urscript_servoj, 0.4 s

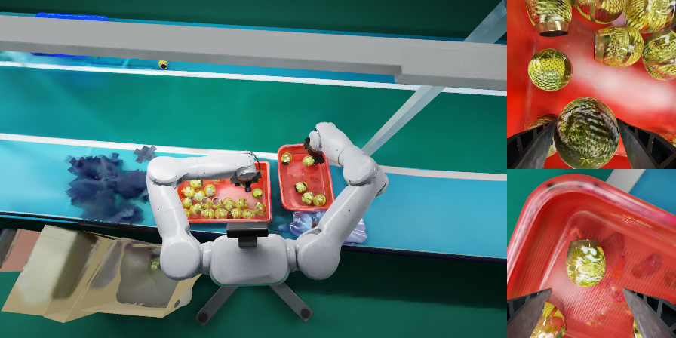R joints 18 -51 -59 -74 -152 8 -50, 469 -312 113, 1 2 -100, -90 -43 -1, 66. L joints 0 -68 23 -99 4 -2 -67, 347 16 112, 0 0 -100, -18 98 0, 54. Camera -14 -18 1310, 34 0 -94, -3 -100 -1
servoj([0.3129, -0.8850, -1.0307, -1.2932, -2.6575, 0.1433, -0.8806]) # right
rq_move(51) # right
servoj([0.0025, -1.1910, 0.4064, -1.7254, 0.0784, -0.0359, -1.1668]) # left
rq_move(88) # left

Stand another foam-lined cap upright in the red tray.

servoj([0.3049, -0.8953, -1.0370, -1.2815, -2.6634, 0.1445, -0.8844]) # right
rq_move(49) # right
servoj([0.0015, -1.1939, 0.4089, -1.7269, 0.0796, -0.0341, -1.1662]) # left
rq_move(179) # left
